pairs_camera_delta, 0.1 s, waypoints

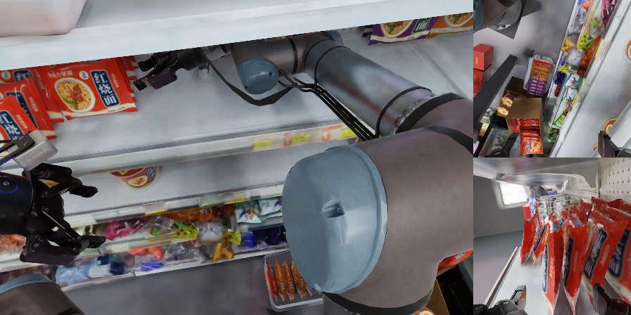R -233 -195 636, -91 34 23, -11 -74 66, 76. L -229 97 436, 49 30 82, -39 -76 52, 87. Camera 511, -4 -55 -84

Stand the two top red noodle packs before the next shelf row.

R: position x=+88 y=+36 z=-34 rotation rx=+2.9 ry=-0.5 rz=+3.0 grip=+11 | L: position x=-1 y=+0 z=+0 rotation rx=+0.0 ry=+0.1 rz=+0.1 grip=+1
